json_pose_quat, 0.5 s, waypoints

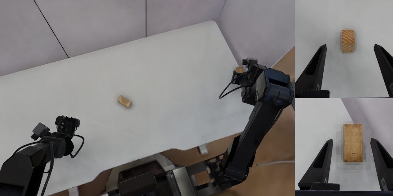R 369 -586 33, 69 -34 -64, -44 -90 0, 55. L 313 260 73, 39 32 -86, 63 -78 0, 70. Camera 28 -16 1011, 34 -11 -93, -32 -95 0
{"right": {"position": [0.369, -0.586, 0.033], "rotation": [0.098, 0.883, -0.205, 0.412], "gripper": 0.055}, "left": {"position": [0.313, 0.260, 0.073], "rotation": [0.089, -0.910, -0.323, -0.246], "gripper": 0.070}}

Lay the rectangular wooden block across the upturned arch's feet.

{"right": {"position": [0.368, -0.588, 0.016], "rotation": [0.096, 0.884, -0.204, 0.409], "gripper": 0.052}, "left": {"position": [0.313, 0.260, 0.074], "gripper": 0.069}}
